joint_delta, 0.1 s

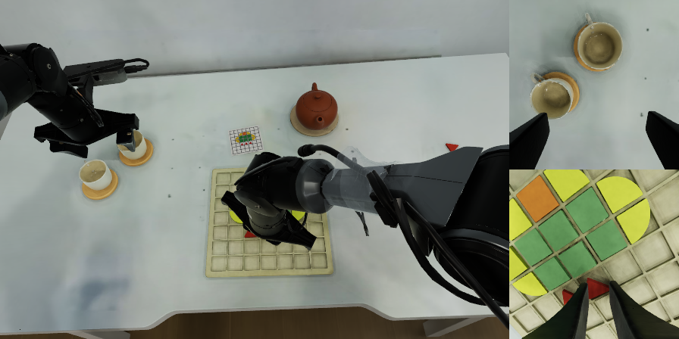R joints 61 122 -79 -11 46 87, 275 9 20, 13 2 -99, -52 -85 -9, 19. L joints 8 108 -83 -2 59 -8, 411 289 120, 17 -2 -98, 6 -100 3, 83. Camera 20 -2 630, 54 4 -84, -3 -100 -7

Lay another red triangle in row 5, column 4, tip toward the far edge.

R500499502500499500513 L500500500500500500501
